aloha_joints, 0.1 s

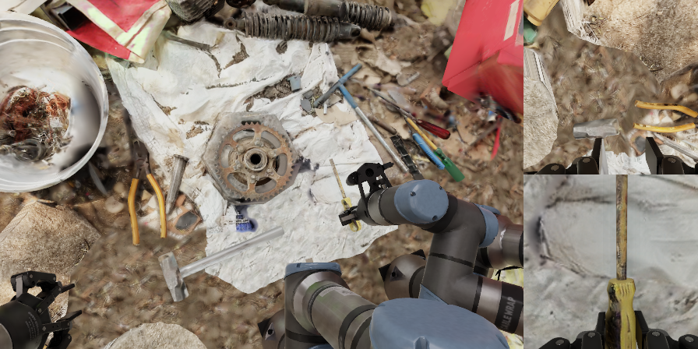R joints -39 -67 -152 -54 93 51, 237 -75 35, -6 -1 -100, 0 -100 1, 28. L joints -21 -93 -95 -97 85 -16, 306 531 249, 0 -26 -96, 100 -8 2, 42. Camera 365 302 899, 5 -22 -98, -34 -92 19
[-0.371, -1.622, -1.653, -1.686, 1.477, -0.274, 0.48, -0.680, -1.164, -2.654, -0.937, 1.617, 0.887, 0.32]

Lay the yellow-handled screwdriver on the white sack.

[-0.371, -1.622, -1.653, -1.686, 1.477, -0.274, 0.48, -0.683, -1.182, -2.660, -0.913, 1.617, 0.887, 0.01]
